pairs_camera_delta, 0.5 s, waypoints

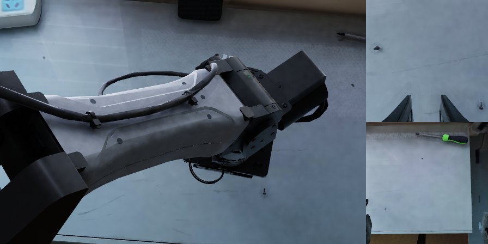R 282 -60 474, 0 -5 100, 100 8 0, 98. L 55 43 717, 0 21 98, 98 20 -4, 27. Camera 718, 3 -41 -91

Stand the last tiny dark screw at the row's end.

R: position x=+0 y=+0 z=+0 | L: position x=+54 y=+31 z=-5 rotation rx=-22.7 ry=-4.5 rz=-3.0
